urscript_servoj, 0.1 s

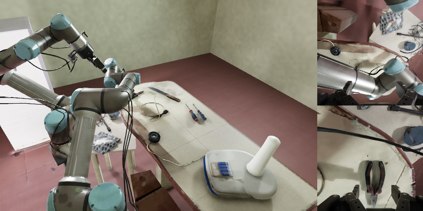R joints 140 -27 41 -123 -109 43, 562 475 55, 43 2 -90, -7 100 -1, 66. L joints 45 -144 117 -86 -71 -42, 294 290 402, 48 -1 -88, -1 100 -2, 87. Camera -110 -687 914, 51 62 -60, 78 -63 0
servoj([2.4413, -0.4686, 0.7239, -2.1414, -1.8959, 0.7545]) # right
rq_move(62) # right
servoj([0.7879, -2.5085, 2.0479, -1.4942, -1.2356, -0.7255]) # left
rq_move(2) # left

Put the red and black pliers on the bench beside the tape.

servoj([2.4261, -0.3968, 0.6703, -2.1661, -1.8897, 0.7400]) # right
rq_move(1) # left
